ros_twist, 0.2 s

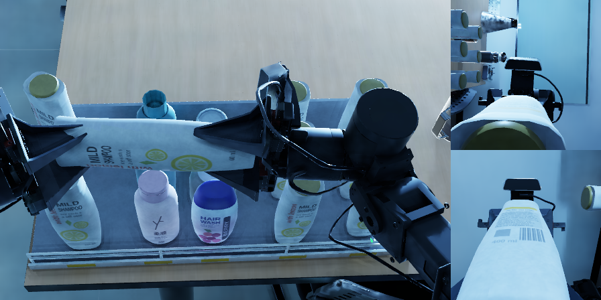R 330 -5 341, 5 100 0, 0 0 -100, 59. L 335 128 341, 46 -89 0, -2 -1 100, 49. Camera 5 1 872, 52 -4 -85, -1 -100 4

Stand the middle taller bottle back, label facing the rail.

right_twist: {linear: {x: -0.004, y: -0.012, z: -0.018}, angular: {x: 0.01, y: -0.01, z: 0.00}}
right_gripper: {position: 0.085}
left_twist: {linear: {x: -0.003, y: 0.000, z: 0.017}, angular: {x: 0.01, y: -0.07, z: 0.00}}
left_gripper: {position: 0.007}
